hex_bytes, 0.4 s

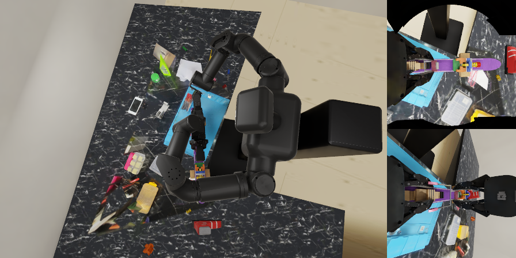R 25 1189 192, 6 51 -86, -100 0 -7, 40. L 30 1136 107, 1 98 -21, -100 0 -5, 40. Camera 1259, 0 98 19, 100 0 0

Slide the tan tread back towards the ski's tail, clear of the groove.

7FE7FC7FB8077F7807B257EA80585A800800800B2D
